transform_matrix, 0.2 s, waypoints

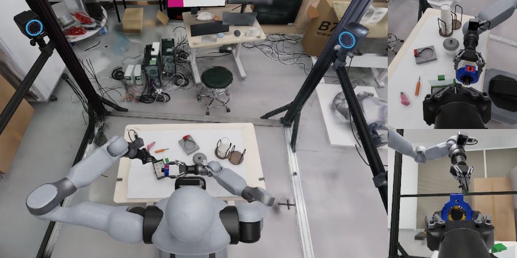R 360 153 199, -9 98 20, 100 9 0, 76. L 392 207 262, 13 -48 -86, -95 -31 3, 5. Camera -157 -11 1459, 54 0 -84, -1 -100 0
right matrix: 0.021 0.996 -0.087 0.360 -0.201 0.089 0.975 0.153 0.979 -0.003 0.202 0.199; gripper: 0.076
left matrix: 0.284 -0.949 0.134 0.392 -0.817 -0.313 -0.484 0.207 0.501 0.028 -0.865 0.262; gripper: 0.005

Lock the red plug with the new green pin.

right matrix: 0.021 0.996 -0.088 0.360 -0.200 0.090 0.976 0.153 0.980 -0.003 0.201 0.198; gripper: 0.035
left matrix: 0.121 -0.991 0.055 0.366 -0.893 -0.133 -0.431 0.183 0.434 0.003 -0.901 0.268; gripper: 0.000
